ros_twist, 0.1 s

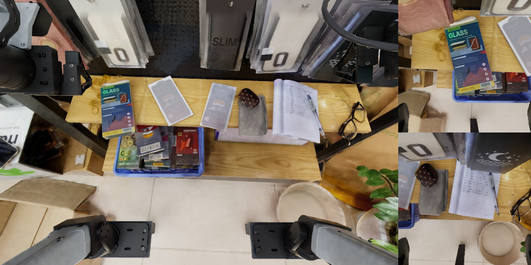R 273 -272 753, 46 2 -89, 2 -100 -1, 98. L 283 264 709, 48 3 -88, 2 -100 -2, 98. Camera 53 3 1000, 40 1 -92, 1 -100 0

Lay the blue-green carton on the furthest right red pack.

right_twist: {linear: {x: 0.000, y: 0.000, z: 0.000}, angular: {x: 0.00, y: 0.00, z: 0.00}}
right_gripper: {position: 0.098}
left_twist: {linear: {x: 0.052, y: -0.019, z: -0.120}, angular: {x: 0.15, y: -0.24, z: 0.11}}
left_gripper: {position: 0.098}
